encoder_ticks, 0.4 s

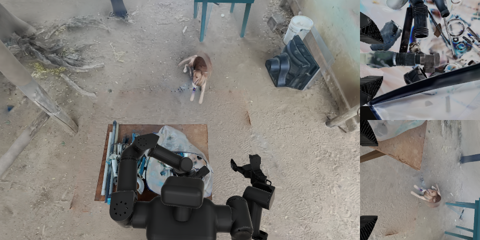R joints 22 -13 -31 -153 1 72 47, 373 -336 233, 78 23 -58, 27 -96 -1, 105. L joints -87 8 -117 -111 159 30 74, 193 -10 109, -3 17 -98, -74 -67 -9, 53. Camera -86 -3 1465, 50 3 -87, 4 -100 -1
2296,1903,1693,308,2057,2867,2584,105,1053,2135,718,788,3862,2385,2895,53

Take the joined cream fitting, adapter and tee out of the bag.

2296,1903,1693,308,2057,2867,2584,105,1086,2140,687,806,3799,2387,2860,54
